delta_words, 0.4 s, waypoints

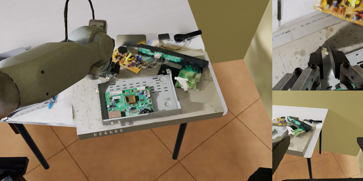R 376 660 363, -37 27 89, 92 0 38, 100. L -85 835 576, 5 93 36, 99 0 -14, 12. Camera 887, 0 85 53, 100 0 0

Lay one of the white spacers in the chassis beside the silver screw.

L up 1 tipaway 0 close 12
